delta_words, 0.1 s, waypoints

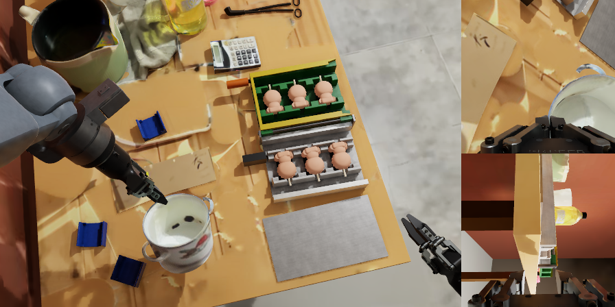R 287 867 176, -60 0 80, 0 -100 0, 33. L -174 758 197, 40 89 -24, 59 -44 -68, 3. Camera 868, -7 93 35, 100 7 0

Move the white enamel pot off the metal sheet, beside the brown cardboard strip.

R right 0 tipaway 0 close 1 L right 2 near 9 tipaway 5 cw 2 close 3
